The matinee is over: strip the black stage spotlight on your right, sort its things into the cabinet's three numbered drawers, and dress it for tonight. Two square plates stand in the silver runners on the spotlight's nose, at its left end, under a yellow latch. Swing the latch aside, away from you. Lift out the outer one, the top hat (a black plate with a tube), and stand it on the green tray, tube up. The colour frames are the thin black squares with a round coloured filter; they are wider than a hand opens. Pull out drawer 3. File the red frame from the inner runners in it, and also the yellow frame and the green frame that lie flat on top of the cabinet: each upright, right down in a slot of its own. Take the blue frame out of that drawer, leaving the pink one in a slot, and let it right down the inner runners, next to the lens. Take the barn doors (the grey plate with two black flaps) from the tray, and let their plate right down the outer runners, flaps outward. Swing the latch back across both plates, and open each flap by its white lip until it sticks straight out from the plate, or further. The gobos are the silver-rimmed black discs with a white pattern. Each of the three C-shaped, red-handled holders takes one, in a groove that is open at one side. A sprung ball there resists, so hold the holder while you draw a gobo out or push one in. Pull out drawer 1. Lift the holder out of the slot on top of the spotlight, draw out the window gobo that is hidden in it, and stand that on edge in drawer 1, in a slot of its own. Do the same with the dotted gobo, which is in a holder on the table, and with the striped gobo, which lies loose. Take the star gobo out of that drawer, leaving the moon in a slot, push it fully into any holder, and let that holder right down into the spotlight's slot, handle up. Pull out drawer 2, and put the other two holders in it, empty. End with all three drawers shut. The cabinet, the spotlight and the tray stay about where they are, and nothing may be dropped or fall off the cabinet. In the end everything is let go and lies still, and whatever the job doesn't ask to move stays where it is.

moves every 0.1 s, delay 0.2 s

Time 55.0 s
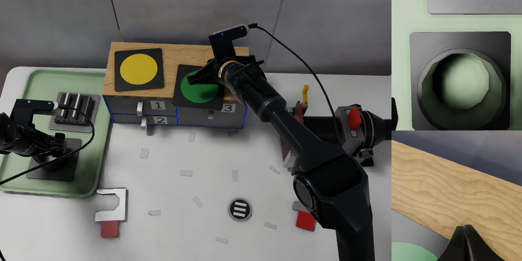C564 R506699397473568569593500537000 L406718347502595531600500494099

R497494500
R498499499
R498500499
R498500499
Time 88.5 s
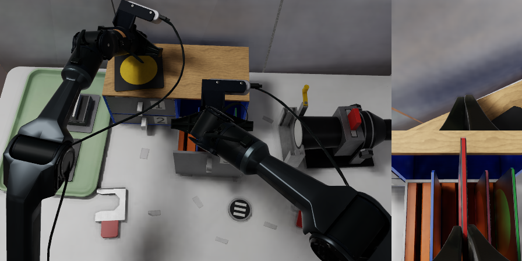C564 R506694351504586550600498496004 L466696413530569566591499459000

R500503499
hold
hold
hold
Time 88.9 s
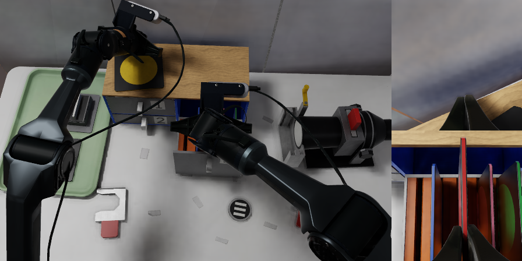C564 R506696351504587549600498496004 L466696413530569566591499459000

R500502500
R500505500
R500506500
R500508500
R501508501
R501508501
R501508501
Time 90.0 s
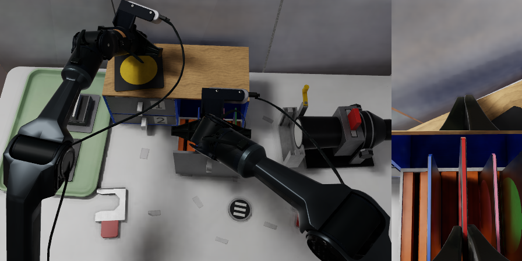C564 R506702350503588548600499495004 L466696413530569566591499459000

R500505502
R500505502
R500506502
R500508502
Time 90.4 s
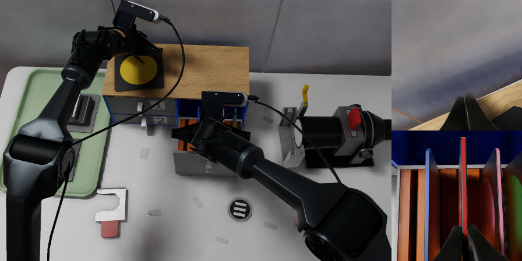C564 R506704350503587548600499495004 L466696413530569566591499459000

R500508502
R500508502
R500508502
R500508502
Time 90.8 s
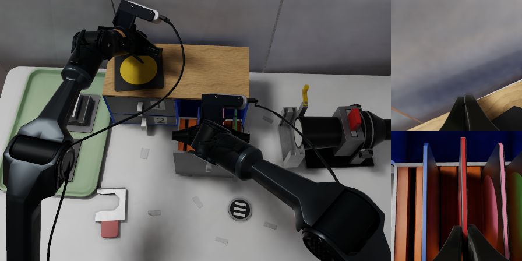C564 R506707350503587548600499495004 L466696413530569566591499459000

R500508502
R500506502
R500503502
R500500502
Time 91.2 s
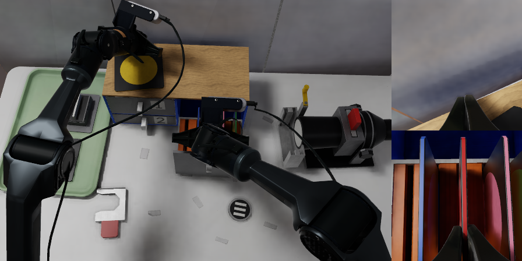C564 R506710350503587548600499495004 L466696413530569566591499459000

hold
hold
hold
hold
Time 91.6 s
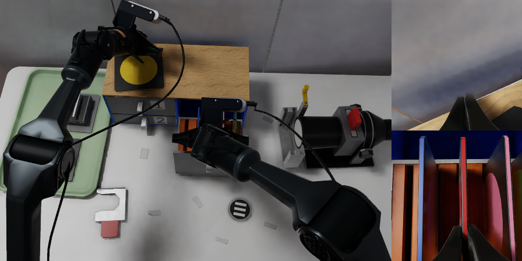C564 R506710351503587549600499495004 L466696413530569566591499459000

hold
R500500500500500500514
R500500500500500500513
R500500500500500500509
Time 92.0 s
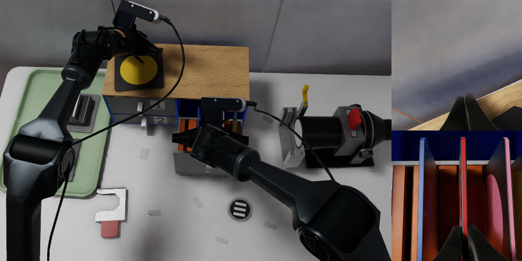C564 R506710351503587549600499495006 L466696413530569566591499459000

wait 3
R501487498
R501474496
R501463495
R500454494
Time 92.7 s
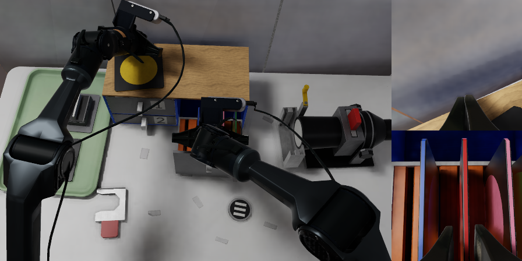C564 R506709351504587549600498495015 L466696413530569566591499459000

R496465495
R491477496
R482489500
R474495503
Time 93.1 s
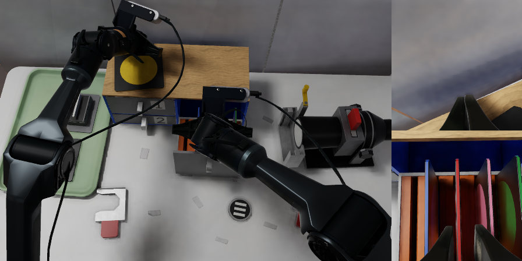C564 R506698351504587550600498494015 L466696413530569566591499459000

R478504501
R486511499
R493513498
R496511498
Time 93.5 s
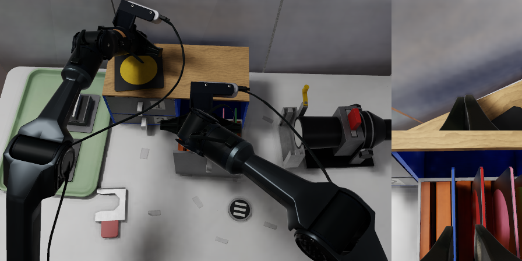C564 R500698352504587550600498495015 L466696413530569566591499459000

R496506498
R497504498
R497502499
R498501499
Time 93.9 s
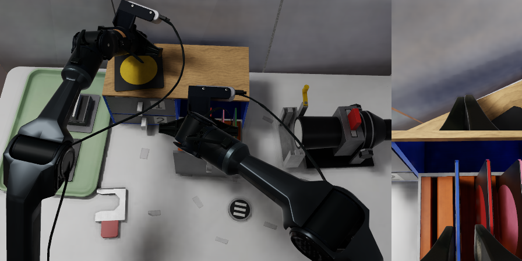C564 R500701352504587549600499494015 L466696413530569566591499459000

R498501498
R498500498
R498500498
hold
hold
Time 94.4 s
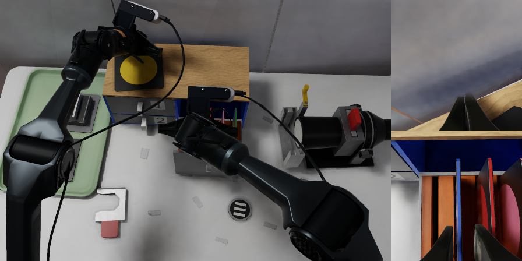C564 R499701352504587549600499495015 L466696413530569566591499459000

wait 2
R499506500
R498512500
R498519500
R499523500
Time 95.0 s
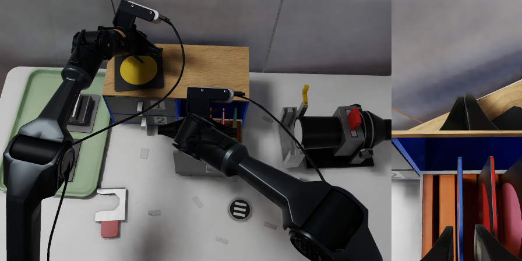C564 R499702351504587549600499495015 L466696413530569566591499459000

R499520500
R500515500
R500507501
R500503501
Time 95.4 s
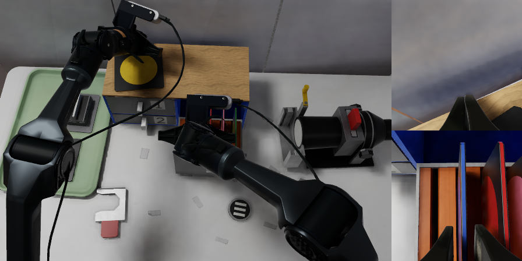C564 R499709351504587549600499495015 L466696413530569566591499459000

hold
hold
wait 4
R500500500500500500485
R500500500500500501485
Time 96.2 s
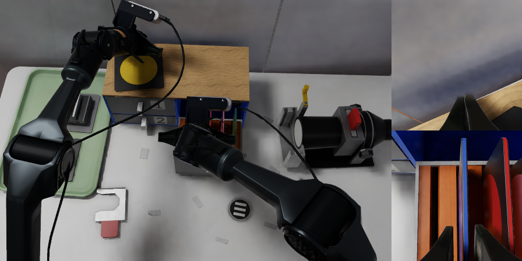C564 R499710351504587549600499495015 L466696413530569566591499459000

R500500500500500501495
hold
hold
hold
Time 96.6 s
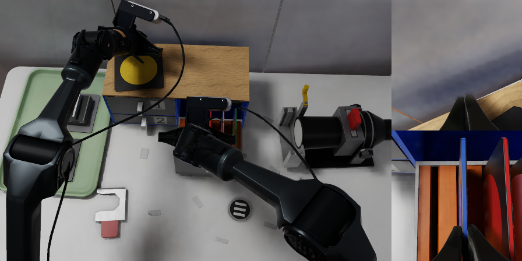C564 R499710351504587549600499495004 L466696413530569566591499459000

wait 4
R500489500
R500478500
R501464500
R501450501
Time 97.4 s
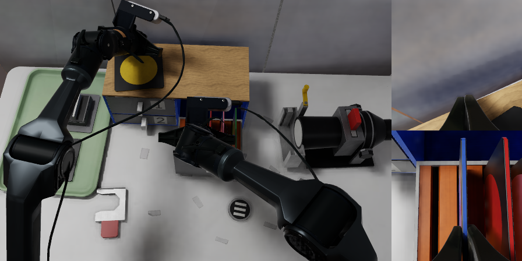C564 R499709351503587549600499495004 L466696413530569566591499459000

R501442500506500500497
R502441499511500500497
R501444492516499499497
R501445487519500499497
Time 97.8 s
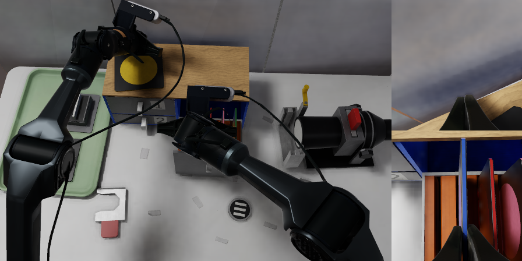C564 R499696351503586552600500495004 L466696413530569566591499459000

R502448480520501498497
R503452477519501498497
R504458476518502498497
R506463477516502498497
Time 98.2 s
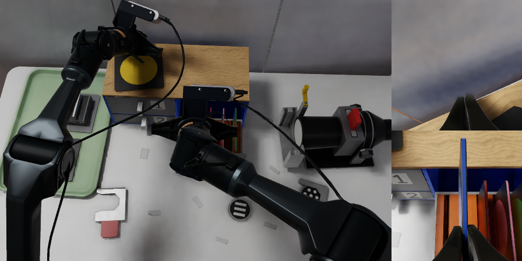C564 R497680345502573568600500497004 L466696413530569566591499459000

R519473489508502498497
R531482500502501497497
R552490514494500496497
R567496522489499496497
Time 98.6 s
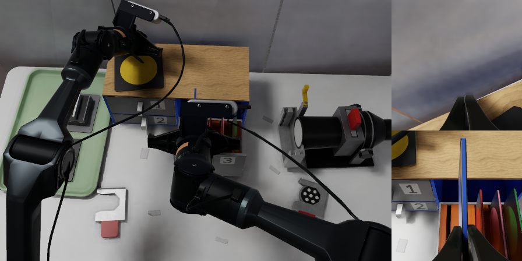C564 R500672340502565576600500497004 L466696413530569566591499459000

R574502523486498497497
R575505520485497497497
R573508517486496498497
R573509515486495499497
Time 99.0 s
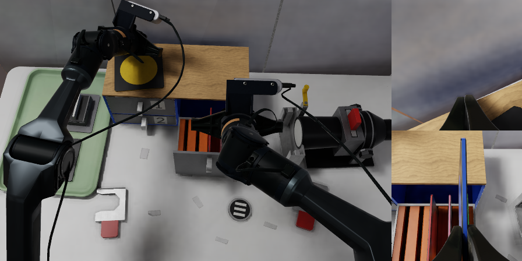C564 R524674348505576565600497496004 L466696413530569566591499459000

R571509513488494501497
R570509513490493502497
R556508510494493502497
R543507508497494502497
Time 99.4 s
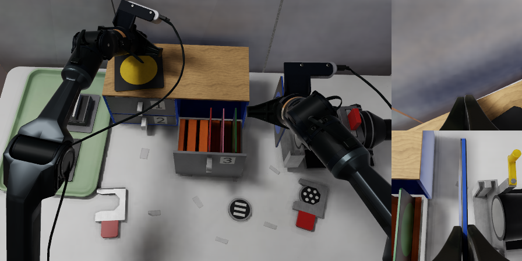C564 R549679353503585552600497499004 L466696413530569566591499459000

R523509505499495501497
R509511503501496500497
R501510502501497500497
R499508502
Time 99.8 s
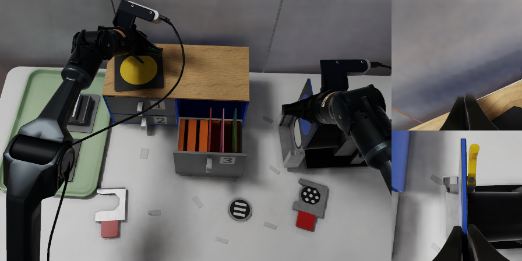C564 R560683354499587548600499503004 L466696413530569566591499459000

R499503502
R499500502
R500499502
R500499502
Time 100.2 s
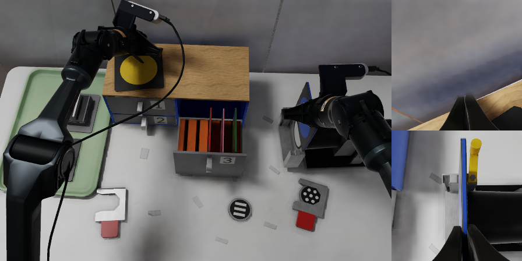C564 R560686354499587549600499504004 L466696413530569566591499459000

R500499502
R500499502
R499498501
R499498501
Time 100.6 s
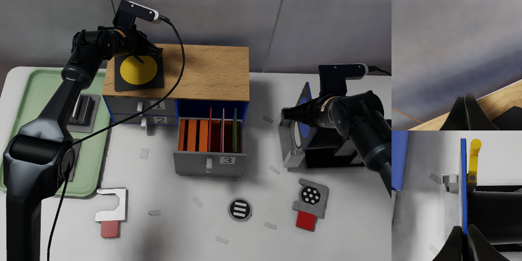C564 R560686354499587549600499504004 L466696413530569566591499459000

R500498501
R500498501
R500498501
R500498501
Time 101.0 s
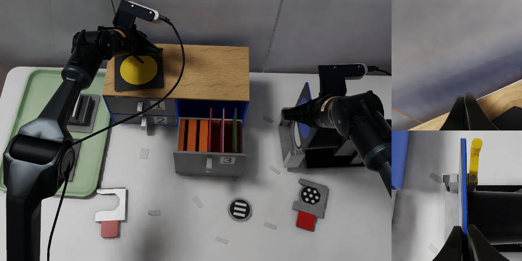C564 R560686354499587549600499505004 L466696413530569566591499459000

R500498501
hold
hold
hold
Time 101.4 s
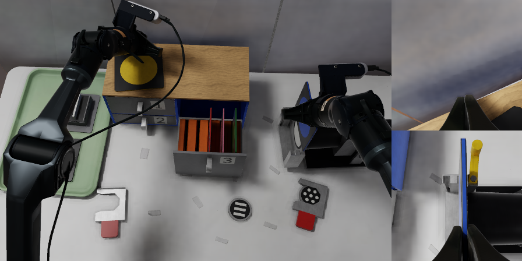C564 R560685354499587549600499505004 L466696413530569566591499459000

hold
R501503501
R501506502
R501506502
R501508501
R501510500
R500513499
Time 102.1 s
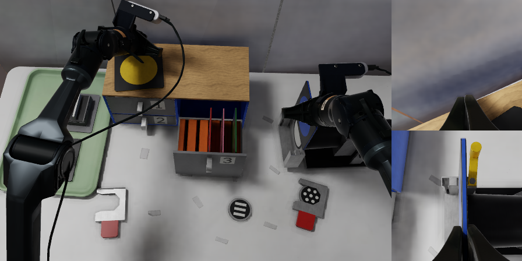C564 R560686355499587550600499504004 L466696413530569566591499459000

R500514498
R500515498
R500514498
R500514498
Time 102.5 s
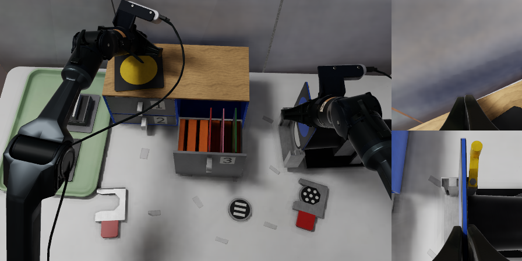C564 R560689356498587550600499505004 L466696413530569566591499459000

R501514498
R501516498
R500518498
R500500500500500500497
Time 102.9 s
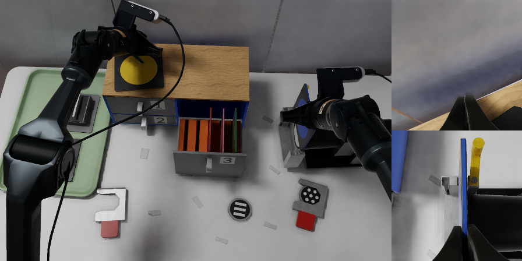C564 R560690355498586550600500505004 L466696413530569566591499459000

R500500500
R500502500
R500502500
R500502500
R500499500
R500496500
R500493499
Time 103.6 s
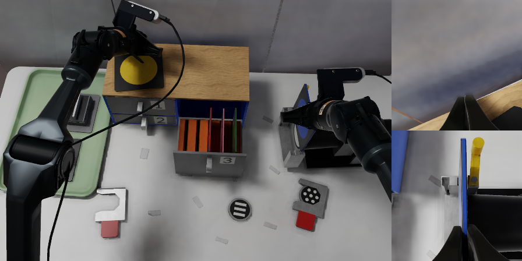C564 R560690355498586551600500505004 L466696413530569566591499459000

R500490499
R500491498
R500492498
R500495498
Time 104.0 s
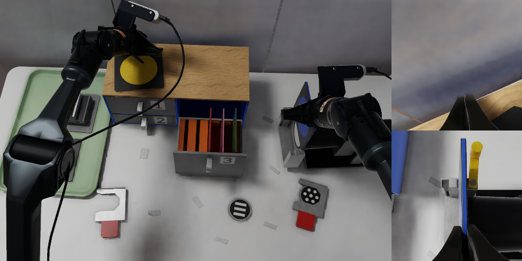C564 R561688356498586550600499504004 L466696413530569566591499459000

R500496498
R500497498
R500497498
R500498498
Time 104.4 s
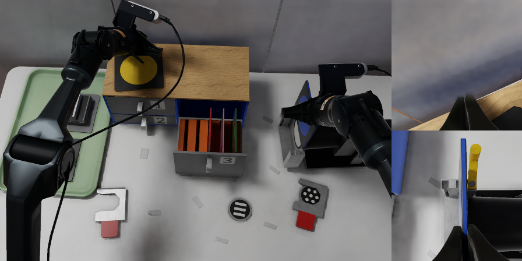C564 R561687356498587550600499505004 L466696413530569566591499459000

R500498498
R500497498
R500498498
R500498499
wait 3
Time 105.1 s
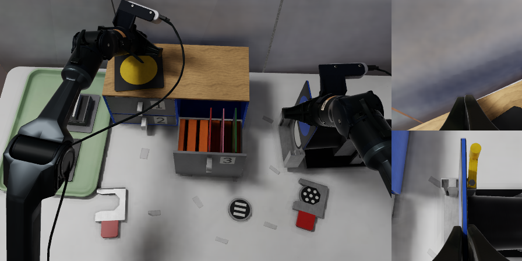C564 R561687356498587550600499505004 L466696413530569566591499459000

hold
R500502498
R500505497499501500497
R500508497
R500511498
R500512499
R499512500
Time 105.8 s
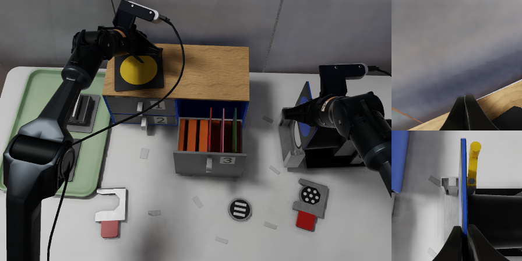C564 R561687355498587549600499505004 L466696413530569566591499459000

R499513501
R500514501
R500515501
R500516501
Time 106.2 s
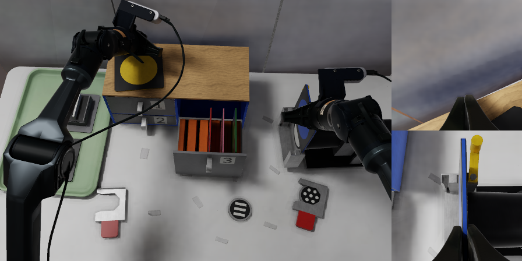C564 R560689355498587550600500504004 L466696413530569566591499459000

R500517501
R500518500
R500519500
R500518501
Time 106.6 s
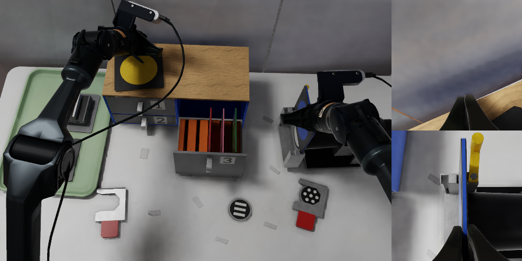C564 R561692355498586550600500504004 L466696413530569566591499459000

R500517501
R500516501
R500516501
R500516500
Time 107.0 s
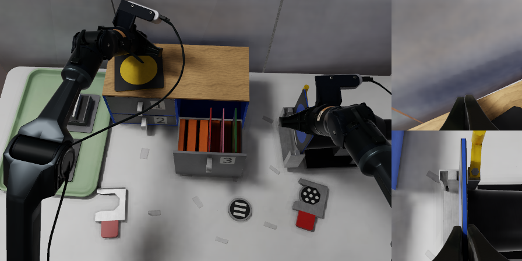C564 R561695355498586550600500504004 L466696413530569566591499459000

R499516500
R500517500
R500517501
R500517501
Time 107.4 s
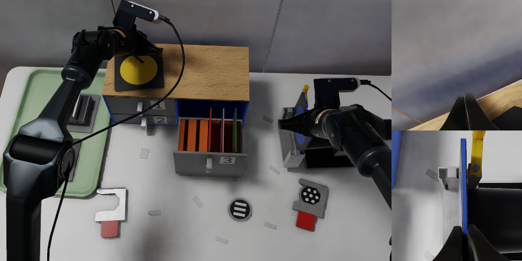C564 R561698355498586550600500504004 L466696413530569566591499459000

R500517500
R500516500
R500516500
R500516500
